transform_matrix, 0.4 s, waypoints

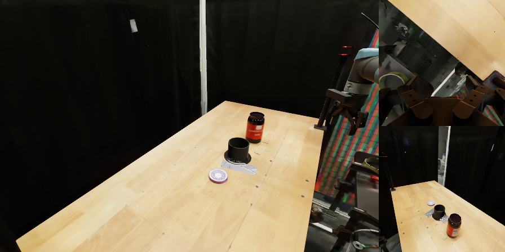R 293 -247 81, 0 0 -100, 69 -72 0, 85. Camera 339 660 464, 58 -67 -47, -77 -64 -3
matrix: 0.723 0.690 0.000 0.293 0.690 -0.723 0.001 -0.247 0.001 -0.001 -1.000 0.081; gripper: 0.085

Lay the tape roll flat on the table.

matrix: 0.868 0.496 0.000 0.171 0.496 -0.868 0.002 -0.216 0.001 -0.002 -1.000 0.034
